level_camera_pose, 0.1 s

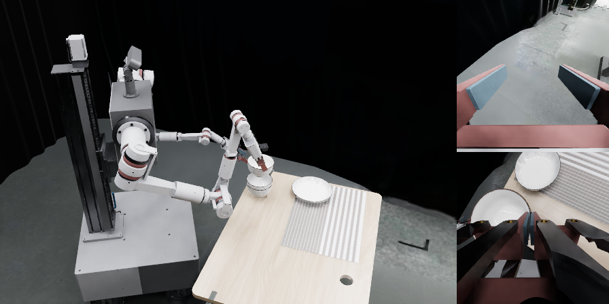R 150 1126 1532, 38 90 21, 22 13 -97, 3. L 109 1540 2188, 74 66 13, 17 1 -99, 78. Base. Camera 1318, 0 56 83, 100 0 0
R537782633538590521522513403003 L527885797574566513517501401078 B500500500

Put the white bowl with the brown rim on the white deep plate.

R541782634538590521522513403000
